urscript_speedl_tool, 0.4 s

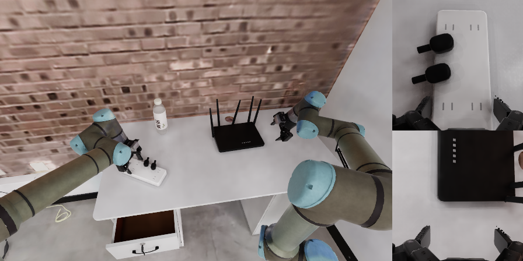R 429 735 767, -20 92 34, -15 -37 92, 88. L -298 787 577, 25 96 -10, -37 0 -93, 88. Camera 817, 0 69 73, 100 0 0

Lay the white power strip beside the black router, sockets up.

speedl(in_tool([0.000, 0.000, 0.000, 0.00, 0.00, 0.00]), a=5) # right
rq_move(0) # right
speedl(in_tool([-0.005, -0.002, 0.016, 0.00, 0.00, 0.00]), a=5) # left
rq_move(1) # left
